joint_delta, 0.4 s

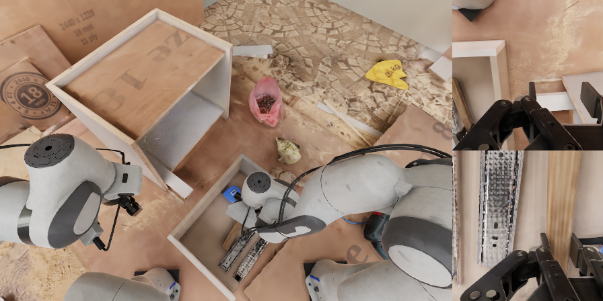R joints 14 13 27 -153 -23 163 96, 284 -42 28, -1 -1 -100, 57 82 -1, 26. L joints -16 -61 13 -156 11 96 32, 250 340 334, 0 0 -100, 70 71 0, 53. Camera 87 81 984, 45 -4 -89, -5 -100 2

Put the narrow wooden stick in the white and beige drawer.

R506509494507496503506474 L500500500500500500500501
